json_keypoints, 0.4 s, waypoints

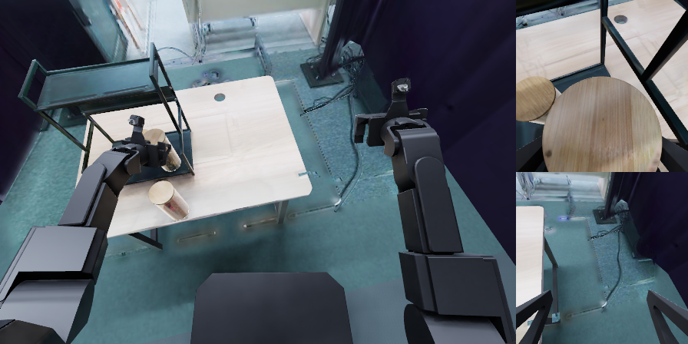R 601 -272 268, 83 -11 -55, -3 -99 15, 99. L 626 341 138, 75 -16 -64, -21 -98 0, 65. Base. Camera 218 25 715, 47 2 -88, -1 -100 -2
{"right": {"points": [501.4, -258.4, 333.4, 602.9, -213.1, 258.6, 598.7, -330.9, 276.6]}, "left": {"points": [535.4, 360.1, 214.8, 616.7, 299.1, 138.0, 634.4, 382.3, 137.8]}, "base": [0.0, 0.0, 0.000]}

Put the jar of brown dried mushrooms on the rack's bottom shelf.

{"right": {"points": [501.8, -258.1, 333.5, 603.5, -212.8, 259.0, 599.2, -330.7, 276.9]}, "left": {"points": [537.5, 358.6, 208.7, 622.9, 317.2, 132.1, 632.1, 360.2, 131.7]}, "base": [0.0, 0.1, 0.000]}
